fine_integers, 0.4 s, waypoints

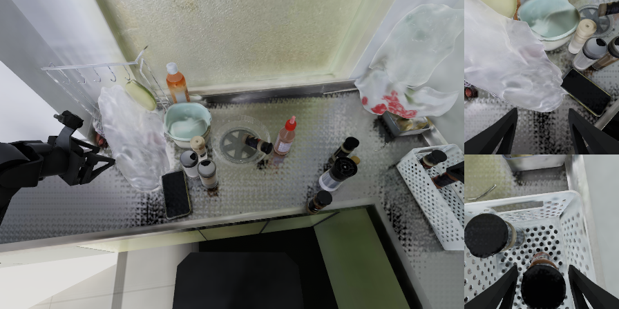R 470 -635 95, 50 0 -87, 0 -100 0, 56. L 461 341 201, 53 -37 -77, -57 -82 0, 56. Base. Camera 218 25 639, 49 0 -87, 0 -100 0
47030,-63539,9544,30314,24,8113,5619,46098,34113,20125,26454,-8233,9620,5551,0,0,0

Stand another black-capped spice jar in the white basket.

46556,-62942,13054,30324,-682,7429,6990,46116,34117,20131,26445,-8223,9641,5576,0,0,1
